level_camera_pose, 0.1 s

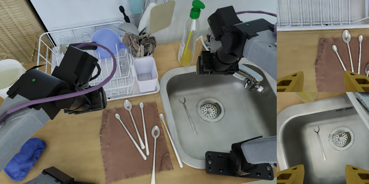R 207 587 393, -4 96 28, 100 4 -1, 46. L -165 546 269, 4 93 37, 99 -9 12, 46. Camera 882, -4 88 48, 100 5 0
R552647348496596528600504499046 L459636317504593537599491512046

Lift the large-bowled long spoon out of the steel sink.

R548653349494597525600506501036 L462639317503592540597488521035
